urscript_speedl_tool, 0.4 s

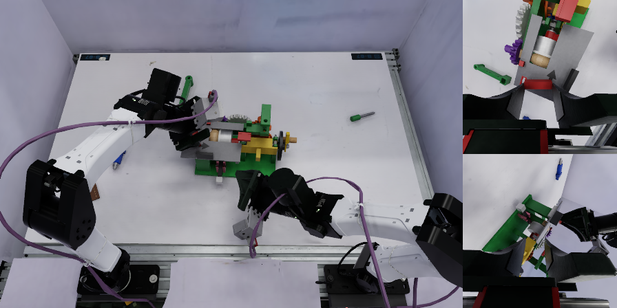R 10 827 380, -76 50 40, -51 -86 11, 39. L -114 803 507, 56 78 29, 23 19 -95, 56. Camera 955, -2 88 48, 100 2 0

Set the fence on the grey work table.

speedl(in_tool([0.000, 0.000, 0.000, 0.00, 0.00, 0.00]), a=5) # right
rq_move(134) # right
speedl(in_tool([0.018, -0.021, -0.034, -0.21, -0.02, 0.10]), a=5) # left
rq_move(207) # left
